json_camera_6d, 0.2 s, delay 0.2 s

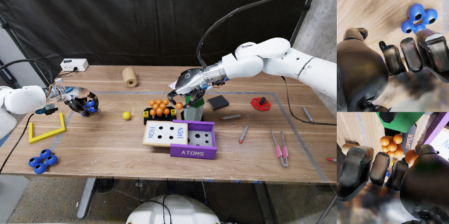R 47 -27 694, -14 64 76, 90 40 -17, 26, tips -21 -143 240, -21 -181 241, -3 -138 146, 20 -138 142, 36 -148 131. L -314 -3 744, 26 67 69, -3 -71 70, 30, tips -30 147 229, -31 186 230, -6 148 137, 11 154 131, 27 162 117. Camera 631, -1 -68 -73
{"right": {"position": [0.047, -0.027, 0.694], "rotation": [0.409, -0.658, 0.633, 0.902, 0.399, -0.168], "gripper": 0.026, "thumb": [-0.021, -0.143, 0.240], "index": [-0.021, -0.181, 0.241], "middle": [-0.003, -0.138, 0.146], "ring": [0.020, -0.138, 0.142], "little": [0.036, -0.148, 0.131]}, "left": {"position": [-0.314, -0.003, 0.744], "rotation": [-0.965, 0.204, 0.167, -0.030, -0.714, 0.700], "gripper": 0.030, "thumb": [-0.030, 0.147, 0.229], "index": [-0.031, 0.186, 0.230], "middle": [-0.006, 0.148, 0.137], "ring": [0.011, 0.154, 0.131], "little": [0.027, 0.162, 0.117]}}

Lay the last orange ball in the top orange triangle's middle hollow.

{"right": {"position": [0.026, -0.044, 0.704], "rotation": [0.517, -0.562, 0.646, 0.841, 0.472, -0.264], "gripper": 0.018, "thumb": [-0.021, -0.143, 0.240], "index": [-0.021, -0.182, 0.241], "middle": [-0.003, -0.138, 0.146], "ring": [0.020, -0.138, 0.142], "little": [0.036, -0.148, 0.131]}, "left": {"position": [-0.360, 0.012, 0.737], "rotation": [-0.961, 0.256, 0.102, -0.117, -0.713, 0.692], "gripper": 0.032, "thumb": [-0.030, 0.147, 0.229], "index": [-0.031, 0.186, 0.230], "middle": [-0.006, 0.148, 0.137], "ring": [0.011, 0.154, 0.130], "little": [0.027, 0.162, 0.117]}}
